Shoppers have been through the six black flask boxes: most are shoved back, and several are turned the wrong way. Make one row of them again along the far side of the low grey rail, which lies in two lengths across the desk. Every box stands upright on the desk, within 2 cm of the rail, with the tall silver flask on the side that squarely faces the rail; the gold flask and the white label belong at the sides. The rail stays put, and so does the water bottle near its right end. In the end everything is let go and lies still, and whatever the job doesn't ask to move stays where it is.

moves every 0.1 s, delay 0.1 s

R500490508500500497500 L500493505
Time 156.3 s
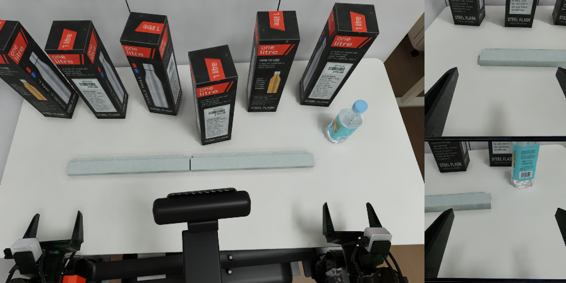C566 R574670287500509600600506500094 L407670283493511599600501507094

R501480515501500494500 L500489510500500499500
R501472526500500495500 L500484517
R501466532 L499483521498500500500
R503470533 L499485522497500500500
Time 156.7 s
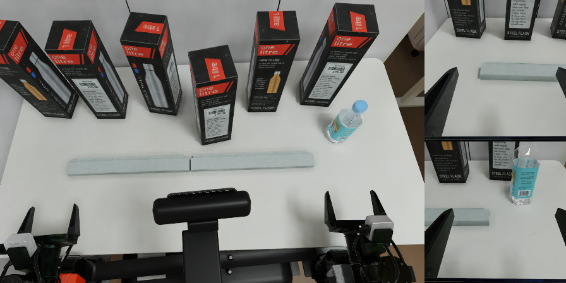C566 R574660295500507600600500500094 L406661287491505599600500509094

R502473531 L502489522496502500500
R501477530500500501500 L502490521496502500500
R498485519 L503497514496502501500
R499488520 L503496515496502501500
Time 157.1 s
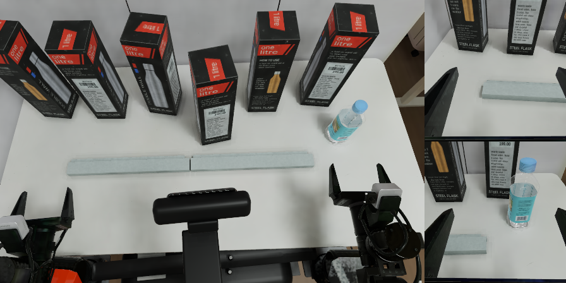C566 R575651306501507600600500499094 L405655294492506599600500509094

R501483526 L501490518
R501482531 L500487521499501500500
R488487523500496500500 L492488526498496501500
R475489514501492500500 L490488531497495501500
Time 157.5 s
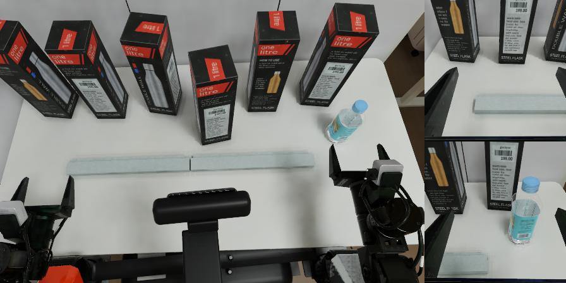C566 R574646315501507600600500499094 L406649300493504600600500507094

R463491509501490500500 L497489533
R462491508501492500500 L498494533497500500500
R456495508500492501500 L502498531497501500500
R456498508500494501500 L508501530496503500500
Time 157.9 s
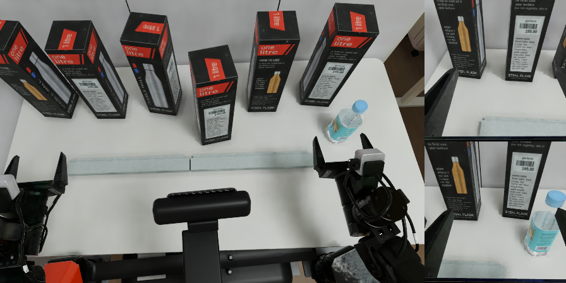C566 R562642318494505600600500506094 L404642311492502600600500508094

R460500506499493500500 L511502526496505500500
R461501506499495500500 L512503526497504500500
R462499507 L512504527497502500500
R460501507500496500500 L514505526496503500500
